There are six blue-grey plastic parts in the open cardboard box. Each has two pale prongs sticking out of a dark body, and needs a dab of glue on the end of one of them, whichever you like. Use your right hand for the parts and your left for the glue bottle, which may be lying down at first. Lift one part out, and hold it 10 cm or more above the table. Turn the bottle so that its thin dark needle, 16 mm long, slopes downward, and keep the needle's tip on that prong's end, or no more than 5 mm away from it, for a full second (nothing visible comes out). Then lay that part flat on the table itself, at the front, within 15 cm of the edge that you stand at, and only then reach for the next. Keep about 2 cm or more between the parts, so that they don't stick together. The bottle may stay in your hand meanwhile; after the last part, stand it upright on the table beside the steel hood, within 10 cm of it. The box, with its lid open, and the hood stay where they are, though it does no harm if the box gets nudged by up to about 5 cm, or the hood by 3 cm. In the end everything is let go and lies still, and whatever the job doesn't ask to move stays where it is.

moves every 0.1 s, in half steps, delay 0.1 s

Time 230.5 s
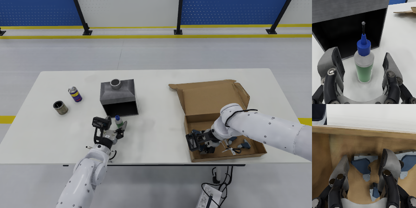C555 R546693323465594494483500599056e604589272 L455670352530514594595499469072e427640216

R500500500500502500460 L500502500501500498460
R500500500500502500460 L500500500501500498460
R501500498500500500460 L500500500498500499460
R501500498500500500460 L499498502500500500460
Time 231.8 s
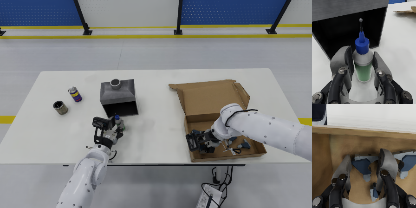C555 R546693322465593493486502599047e604588271 L455670352530514594595501469034e427640216

R498458508486534511490 L504460497513500535490
R496458509486534511490 L507464494512500536490
R492460507487534509490 L507466494512500536490
R489460508487534509490 L510468493512500536490
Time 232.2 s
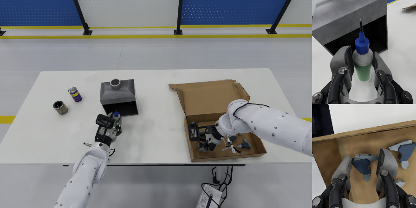C555 R545685323456589493510513599047e607586270 L455662352525513596592527472034e424639215

R488462508486532511490 L509470491512498536490
R487464509486532511490 L511470490512500536490
R485466513486534511490 L515474487512500536490
R481466513486534511490 L513474486512500536490
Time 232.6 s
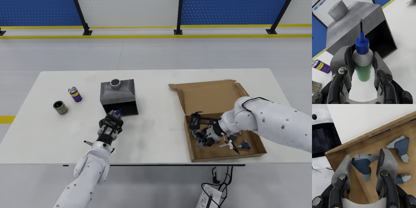C555 R542678324447585495532525591047e610584268 L457656351521511597581554477034e420638214

R478468514486532511490 L517478483511500534490
R476468513486532511490 L515478483513498535490
R475470517486534511490 L518482480512500536490
R472472518486534511490 L518482480512500536490
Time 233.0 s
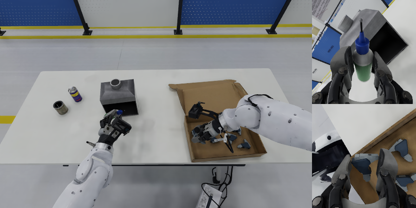C555 R537672327440580500551538577047e611584268 L459652348517507598564575484034e417637213

R467474518486532511490 L518482480512498536490
R466478515486532511490 L520486476510498536490
R464478516486532511490 L521486474510500536490
R461478517486532511490 L521486474513500535490
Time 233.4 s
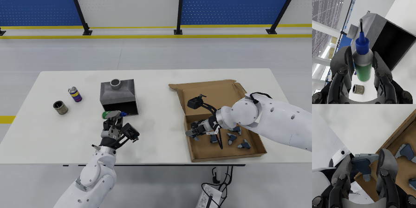C555 R531667331435575508564550558047e612584267 L463648344514503599542590491034e415636212

R460476519486532511490 L523488475513500535490
R458476518485532513490 L524490476510500536490
R458476518485534513490 L526488477510500536490
R460478519486534511490 L527486475512498536490
